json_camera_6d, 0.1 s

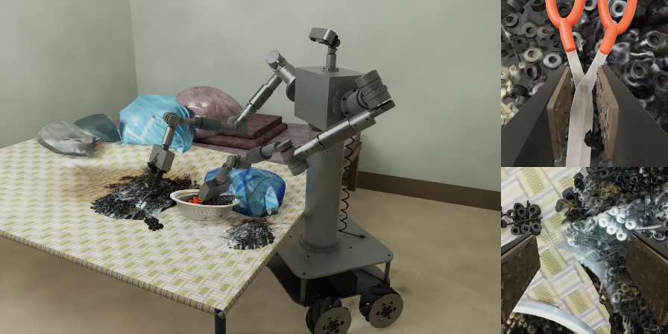R -442 68 2004, -34 93 11, -54 -29 79, 61. L -209 171 2049, -42 66 62, 66 -25 71, 16. Camera 902, 0 -94 -34
{"right": {"position": [-0.442, 0.068, 2.004], "rotation": [-0.771, -0.206, -0.603, -0.541, -0.290, 0.790], "gripper": 0.061}, "left": {"position": [-0.209, 0.171, 2.049], "rotation": [-0.625, -0.707, 0.331, 0.657, -0.246, 0.713], "gripper": 0.016}}

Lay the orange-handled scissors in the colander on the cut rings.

{"right": {"position": [-0.439, 0.070, 2.003], "rotation": [-0.766, -0.204, -0.610, -0.547, -0.291, 0.785], "gripper": 0.060}, "left": {"position": [-0.209, 0.174, 2.050], "rotation": [-0.626, -0.706, 0.331, 0.655, -0.247, 0.714], "gripper": 0.002}}
